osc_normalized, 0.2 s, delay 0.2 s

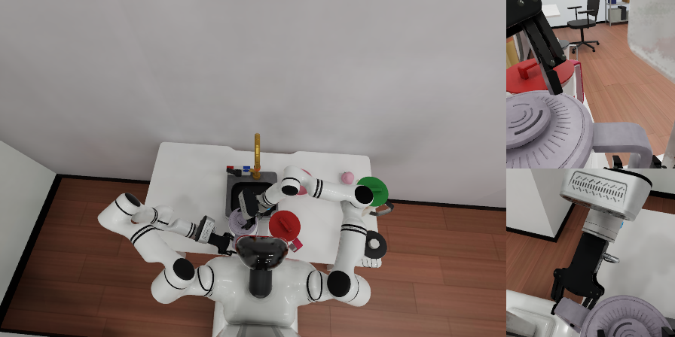R 238 74 299, -14 48 -87, 96 29 0, 62. L 138 102 197, -19 -81 -56, -97 25 -5, 33. Camera -23 16 1345, 42 2 -91, 5 -100 0

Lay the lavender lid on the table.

[-0.002, 0.005, 0.009, 0.002, -0.001, 0.004, -1.00, -0.004, 0.000, -0.001, 0.000, -0.001, 0.006, 1.00]
